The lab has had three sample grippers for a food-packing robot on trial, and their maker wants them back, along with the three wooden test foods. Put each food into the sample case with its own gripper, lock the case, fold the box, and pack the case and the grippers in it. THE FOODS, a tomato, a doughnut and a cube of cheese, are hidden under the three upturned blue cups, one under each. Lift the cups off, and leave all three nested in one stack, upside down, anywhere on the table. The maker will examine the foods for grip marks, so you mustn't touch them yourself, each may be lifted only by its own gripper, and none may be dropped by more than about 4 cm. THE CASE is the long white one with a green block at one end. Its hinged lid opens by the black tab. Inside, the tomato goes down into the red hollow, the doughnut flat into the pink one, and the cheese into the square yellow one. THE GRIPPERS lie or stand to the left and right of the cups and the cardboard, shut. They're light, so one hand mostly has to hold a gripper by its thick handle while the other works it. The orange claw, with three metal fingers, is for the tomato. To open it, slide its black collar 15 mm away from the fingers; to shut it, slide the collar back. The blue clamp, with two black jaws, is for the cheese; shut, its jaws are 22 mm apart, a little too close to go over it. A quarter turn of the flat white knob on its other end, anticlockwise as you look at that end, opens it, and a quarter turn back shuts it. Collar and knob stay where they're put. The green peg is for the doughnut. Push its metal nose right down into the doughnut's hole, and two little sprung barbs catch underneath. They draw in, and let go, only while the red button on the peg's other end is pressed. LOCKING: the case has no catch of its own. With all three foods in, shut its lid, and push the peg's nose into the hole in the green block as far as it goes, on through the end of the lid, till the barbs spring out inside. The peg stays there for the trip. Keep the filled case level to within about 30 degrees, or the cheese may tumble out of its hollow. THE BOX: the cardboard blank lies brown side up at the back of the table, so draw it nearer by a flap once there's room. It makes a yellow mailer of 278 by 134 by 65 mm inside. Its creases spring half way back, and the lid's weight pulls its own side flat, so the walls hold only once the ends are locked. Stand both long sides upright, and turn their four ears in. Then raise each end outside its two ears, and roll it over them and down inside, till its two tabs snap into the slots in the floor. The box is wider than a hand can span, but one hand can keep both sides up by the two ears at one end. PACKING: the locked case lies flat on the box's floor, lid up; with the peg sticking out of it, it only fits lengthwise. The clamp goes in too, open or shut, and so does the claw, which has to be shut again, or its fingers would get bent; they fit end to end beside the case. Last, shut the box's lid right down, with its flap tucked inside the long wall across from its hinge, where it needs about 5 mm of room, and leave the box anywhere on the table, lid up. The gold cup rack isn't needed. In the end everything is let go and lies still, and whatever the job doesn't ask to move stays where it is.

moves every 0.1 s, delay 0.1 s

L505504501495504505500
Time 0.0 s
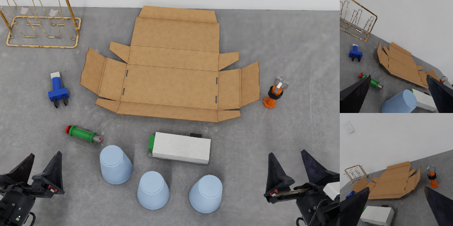C563 R562656309474509596589540521088 L438661311527513595582446484087

L511507503490507510500
L515508503488510513500
L514508503488510514500
L512509503488509515500
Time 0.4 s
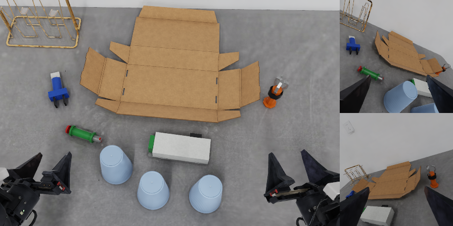C563 R562656309474509596589540521088 L442664312534528590586452483087

L512509503488509515500
L512509503489509515500
L512509503488509515500
L512509503488509515500
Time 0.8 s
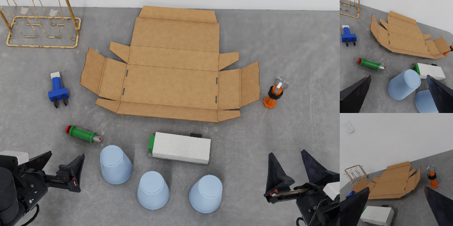C563 R562656309474509596589540521088 L447668313538548579591465478087

L511509503488509515500
L511509502488510514500
L511509503488510514500
L512509502488510514500
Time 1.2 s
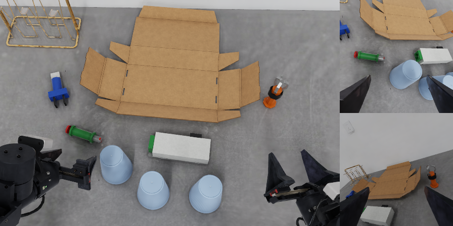C563 R562656309474509596589540521088 L452671314537567565593477471087

L512509502488510515500
L511509502487510515500
L511509502487509514500
L511509501487509514495
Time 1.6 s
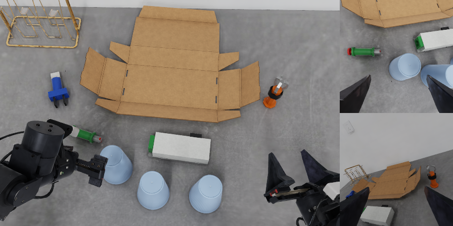C563 R562656309474509596589540521088 L458675315531582548592487462087

L511509501488510514495
L505506501492507510500
L504505500493506509500
L505504500492506509500
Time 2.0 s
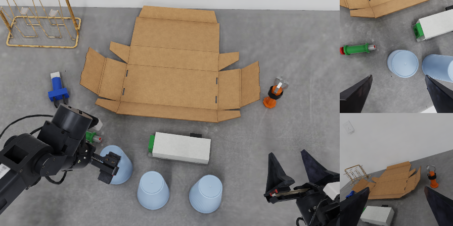C563 R562656309474509596589540521088 L462678315523592533589495454083

L507506501492506509500
L503504500495504506500
L502503500495503506500
L503503500494504506500
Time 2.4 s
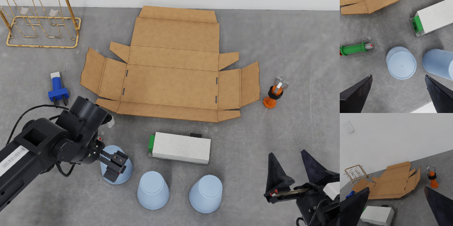C563 R562656309474509596589540521088 L464680316517595525586498449083

L504505500493505507500
L504505500493505508500
L503504500495504506500
L500502499497502503500
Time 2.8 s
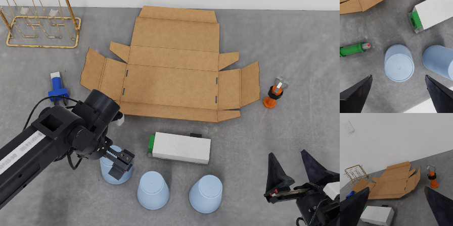C563 R562656309474509596589540521088 L466681316511598517583500445083

L498501499
hold
hold
L501513502
L504525505
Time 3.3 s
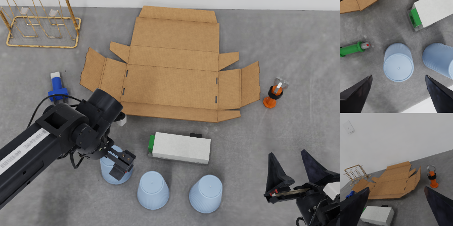C563 R562656309474509596589540521088 L466682316510598516583501444083

L505533508500501501500
L506533510
L504520507502500500469
L501508504501500500469
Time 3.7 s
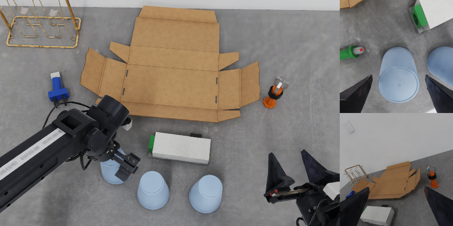C563 R562656309474509596589540521088 L467691318509599515582501443083

L500501502501500500481
L500501500500500500490
L500501500500500500490
L500501500500500500490
L497480500500499500490
L495459499500498500490
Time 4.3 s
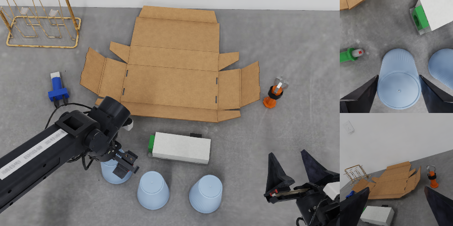C563 R562656309474509596589540521088 L468693319509598516582501443063

L481463496500492500490
L467483492499487501490
L467497491498487502490
L468500492499486501490
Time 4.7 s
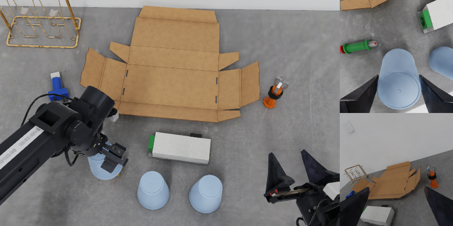C563 R562656309474509596589540521088 L461682318508598517587502451063

L465501493499485500490
L468501494499486500490
L469501493499487500490
L466502492499485500490
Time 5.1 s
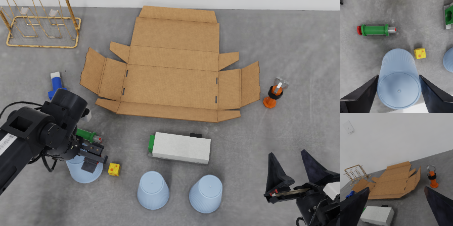C563 R562656309474509596589540521088 L448682316504598518594502467063

L469501493499487500490
L469501493499487500490
L466502493499486500490
L470502493499487500490
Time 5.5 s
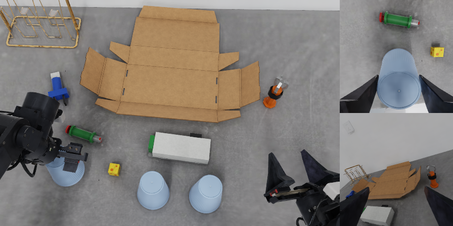C563 R562656309474509596589540521088 L436683314501598518599502485063

L470501492500487500490
L467501492500486499490
L470501493500488499490
L471502493499488499490
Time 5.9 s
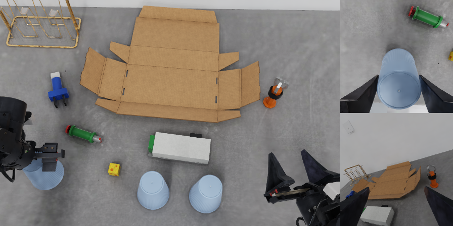C563 R562656309474509596589540521088 L423683312497598519600502504063

L468501493499487499490
L471501493499488500490
L471501493499488500490
L468502492500487499490
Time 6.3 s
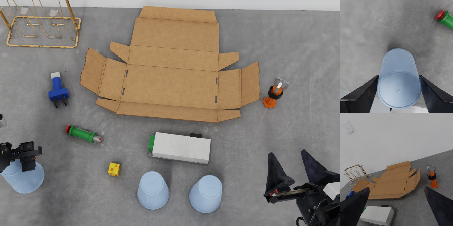C563 R562656309474509596589540521088 L411683310494598517598502521063

L470501493500488499490
L471501495500489499490
L468501495500487499490
L471499497501488500490
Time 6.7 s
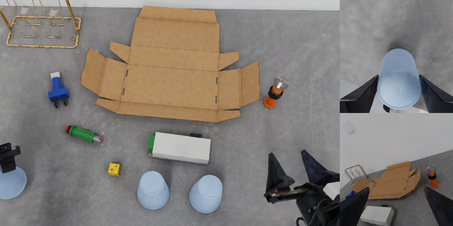C563 R562656309474509596589540521088 L399684307492599515593502537063

L470499497502488500490
L466499496501487500490
L469499497501488500490
L470498498501488500490
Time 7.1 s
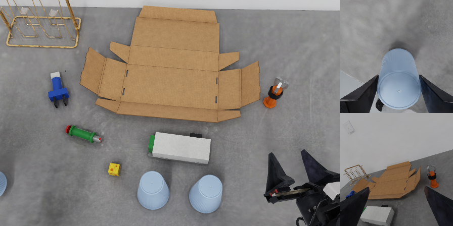C563 R562656309474509596589540521088 L387685304489599513585502553063

L470498497501488500490
L470499497501488501490
L482499499501493500490
L485499499501494500490
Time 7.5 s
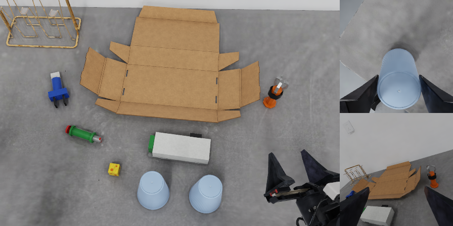C563 R562656309474509596589540521088 L377685303488599512577502564063

L486499499501493500490
L485499499501493500490
L487498499501494500490
L489498499501495501490
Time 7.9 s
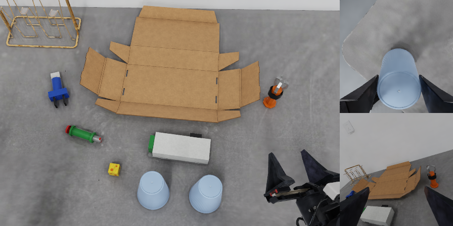C563 R562656309474509596589540521088 L372685302487599511572502570063

L491498500501496500490
L491499500501496500490
L491499500500496500490
L491499500500496500490
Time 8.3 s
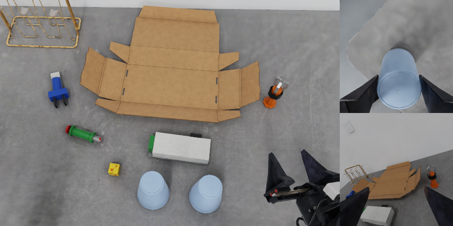C563 R562656309474509596589540521088 L368685302486598511568502573063

L494498500
L497498499
hold
hold
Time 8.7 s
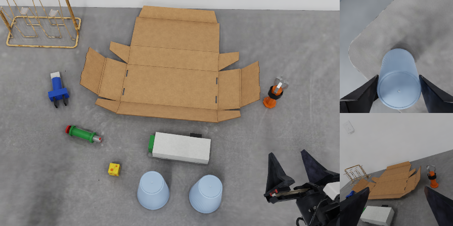C563 R562656309474509596589540521088 L367685302486598510567502574063

hold
hold
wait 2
L500507500
L500514500
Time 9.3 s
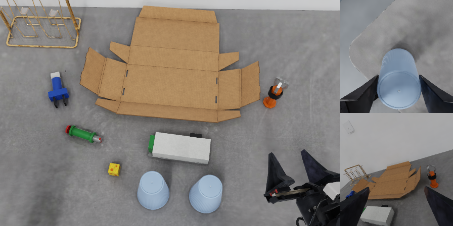C563 R562656309474509596589540521088 L366685302486598510566502575063

L500519500
L500520501
L499516502
L499513501
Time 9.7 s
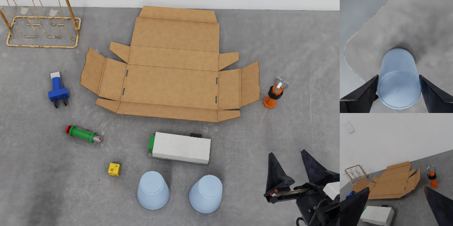C563 R562656309474509596589540521088 L367691301486599510566501575063

L499508501
L500505501
L501503501500501500516
L501503500500501500516
